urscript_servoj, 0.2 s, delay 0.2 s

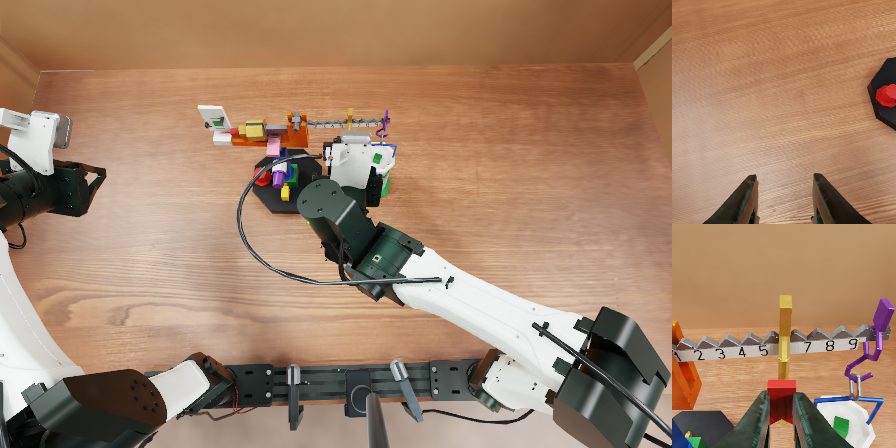R joints 53 90 60 5 52 20, 366 3 255, 96 -5 -26, -5 -100 0, 12. L joints 37 84 85 -61 30 41, 322 400 280, 65 -12 -75, -18 -98 0, 27. Camera 61 25 785, 32 0 -95, -2 -100 -1
servoj([0.9245, 1.5791, 1.0465, 0.0914, 0.9060, 0.3524]) # right
rq_move(223) # right
servoj([0.6544, 1.4660, 1.4898, -1.0691, 0.5241, 0.7122]) # left
rq_move(181) # left

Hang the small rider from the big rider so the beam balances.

servoj([0.9050, 1.6024, 1.0466, 0.1245, 0.8888, 0.3373]) # right
rq_move(254) # right
servoj([0.6544, 1.4668, 1.4898, -1.0690, 0.5241, 0.7122]) # left
rq_move(180) # left
